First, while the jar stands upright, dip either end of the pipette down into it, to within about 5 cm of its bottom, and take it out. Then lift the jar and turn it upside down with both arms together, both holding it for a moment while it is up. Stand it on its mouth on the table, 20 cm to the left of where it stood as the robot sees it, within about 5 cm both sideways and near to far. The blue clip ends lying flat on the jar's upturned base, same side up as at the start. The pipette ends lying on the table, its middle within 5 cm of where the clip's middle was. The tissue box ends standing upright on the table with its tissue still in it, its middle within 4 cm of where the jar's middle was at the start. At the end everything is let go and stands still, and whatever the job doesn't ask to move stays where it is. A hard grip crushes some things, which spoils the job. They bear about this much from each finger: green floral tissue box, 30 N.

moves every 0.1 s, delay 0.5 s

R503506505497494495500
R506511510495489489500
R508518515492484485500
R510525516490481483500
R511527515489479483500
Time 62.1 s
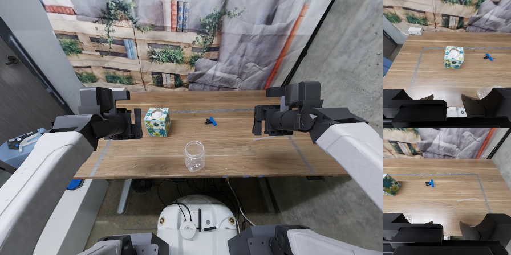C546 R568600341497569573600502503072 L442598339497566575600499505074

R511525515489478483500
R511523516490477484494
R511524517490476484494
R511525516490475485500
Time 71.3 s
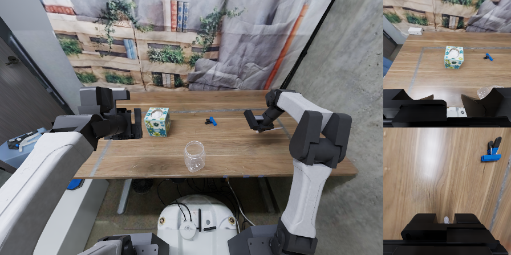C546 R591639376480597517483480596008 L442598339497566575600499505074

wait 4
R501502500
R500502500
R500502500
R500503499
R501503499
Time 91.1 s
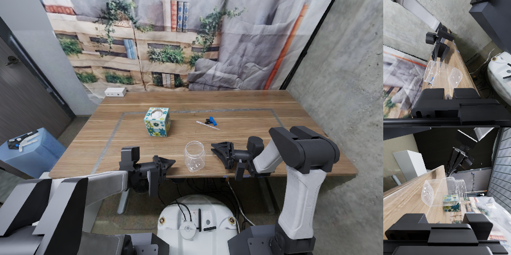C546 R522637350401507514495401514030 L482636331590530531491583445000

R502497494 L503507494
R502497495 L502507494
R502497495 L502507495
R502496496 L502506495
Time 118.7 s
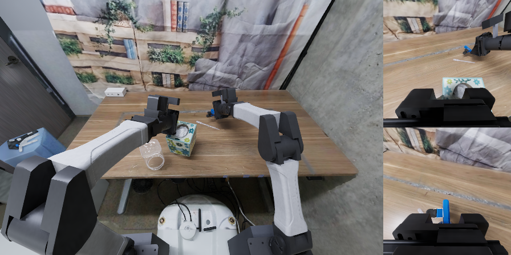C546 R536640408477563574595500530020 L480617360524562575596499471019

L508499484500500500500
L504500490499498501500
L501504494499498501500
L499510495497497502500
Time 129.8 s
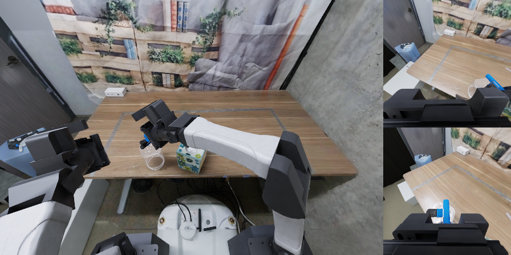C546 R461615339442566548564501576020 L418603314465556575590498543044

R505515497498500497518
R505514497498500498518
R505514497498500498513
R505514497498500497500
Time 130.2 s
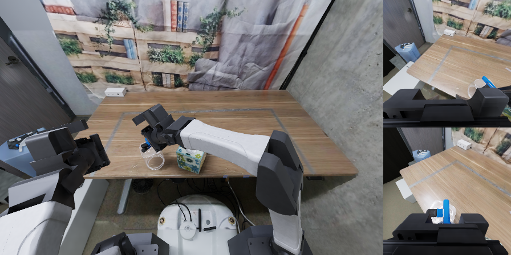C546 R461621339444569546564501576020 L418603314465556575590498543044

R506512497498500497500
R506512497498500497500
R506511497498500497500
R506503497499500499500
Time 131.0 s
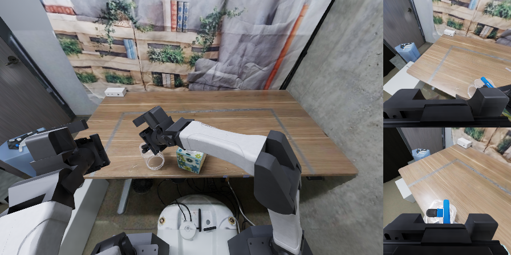C546 R461622339444569546565501576038 L418603314465556575590498543044

R508446496507500509500
R509431495508500510500
R511420493509500511500
R520418486506500507500
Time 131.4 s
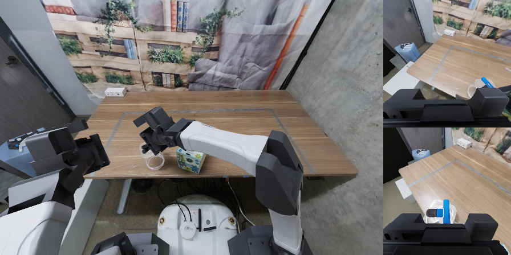C546 R461621338444569546565501576038 L418603314465556575590498543044

R528420480503500503500
R517431488504500505500
R516428489505500506500
R524429483502500503500
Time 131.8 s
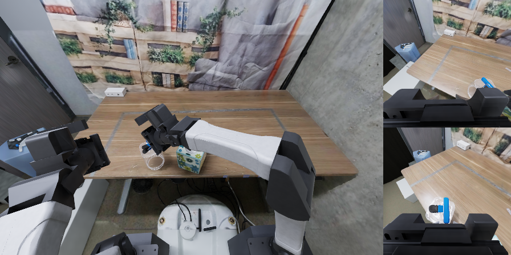C546 R465614336443568547565501576038 L418603314465556575590498543044

R518438486503500504500
R504443497508500510500
R499454501508500510500
R499463500506500508500
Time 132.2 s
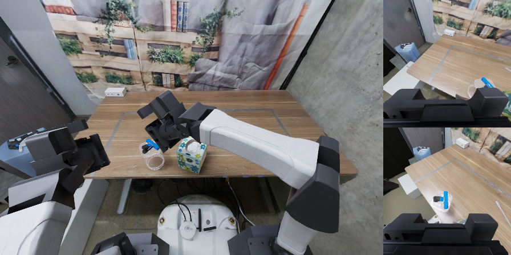C546 R474603329448573544565501576038 L418603314465556575590498543044

R499465501506500508500
R499465501506500508500
R500469500505500507500
R500476500504500505500
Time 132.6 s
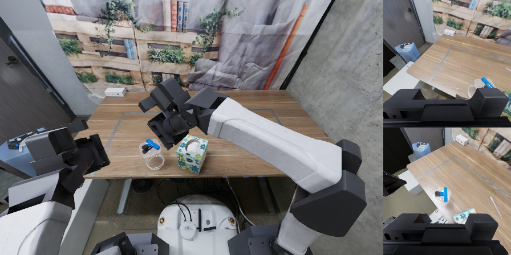C546 R479596326450576542565500576038 L418603314465556575590498543044

R500487500502500503500
hold
R500505500
R499505500
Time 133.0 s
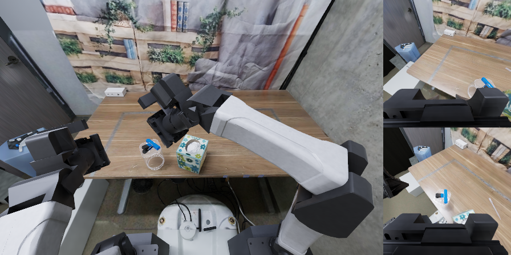C546 R479591326447572544565501576038 L418603314465556575590498543044

R499505500
R500505500
R500505500
R500505500
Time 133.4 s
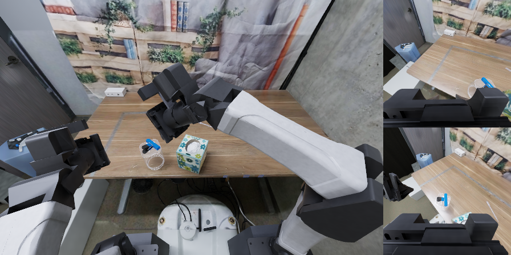C546 R479586326445569546565501576038 L418603314465556575590498543044

R499505500
R500505500
R500504500
R499504500
R500504500
R500504500
R500504500
R500504500
R500504500
R500504500
R500504500
R500503500
R499502500
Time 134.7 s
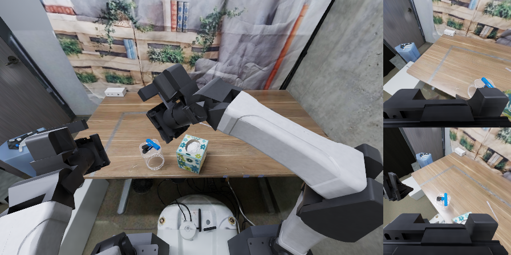C546 R479586326445570546565501576038 L418603314465556575590498543044

done
